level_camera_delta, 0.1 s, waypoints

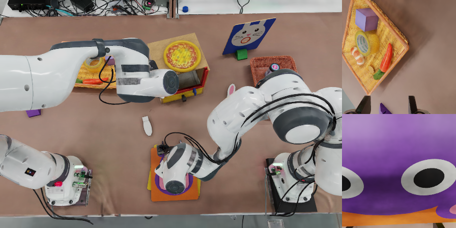R -6 1029 235, -4 77 64, -100 -1 -6, 84. L -205 771 422, -57 72 38, 40 66 -64, 44. Camera 1034, -1 94 35, 100 1 0

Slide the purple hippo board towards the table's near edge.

R504500466497501499501 L500500500500499500501
